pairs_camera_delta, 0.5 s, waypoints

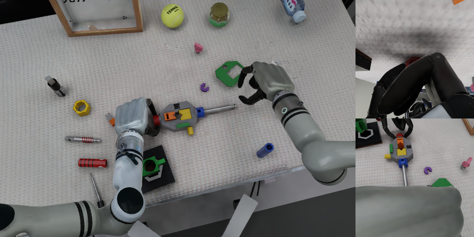R 162 -70 768, -71 24 66, -3 -95 31, 22, tips -16 97 108, -32 118 133, -29 87 77, -41 86 60, -60 81 54. L -58 7 794, 69 9 72, -21 -93 31, 28, tips 16 94 111, 42 117 138, 36 84 80, 49 85 63, 64 81 53. Camera 770, 0 -32 -95

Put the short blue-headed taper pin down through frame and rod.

R: position x=+95 y=-70 z=+30 rotation rx=+9.2 ry=+5.1 rz=+14.6 grip=+9 thumb thumb_x=+0 thumb_y=+0 thumb_z=+1 index index_x=+0 index_y=+1 index_z=+0 | L: grip=-28 thumb thumb_x=+0 thumb_y=+0 thumb_z=+1
